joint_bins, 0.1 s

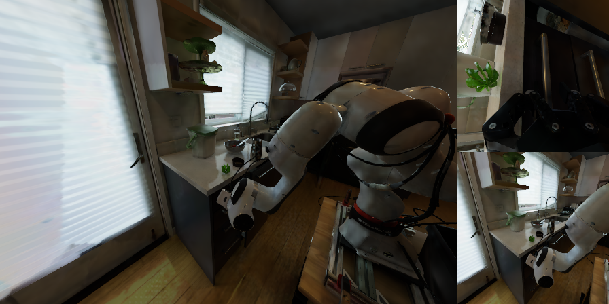R joints 68 43 -32 -120 -77 129 48, 570 174 -76, 70 -63 -33, -42 1 -91, 42. Camera 159 659 413, 63 -69 -36, -74 -68 1

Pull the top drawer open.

128 128 128 128 128 128 128 120
